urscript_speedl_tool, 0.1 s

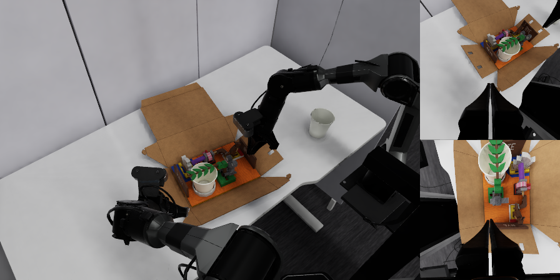R 120 760 602, -28 93 -25, -41 12 90, 1. L -110 734 411, 14 81 58, 99 -7 -14, 0. Camera 879, 0 76 64, 100 0 0

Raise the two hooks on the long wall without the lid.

speedl(in_tool([-0.111, -0.056, -0.004, 0.05, 0.09, 0.14]), a=5) # right
rq_move(255) # right
speedl(in_tool([-0.094, -0.009, 0.057, -0.25, -0.27, -0.08]), a=5) # left
rq_move(255) # left
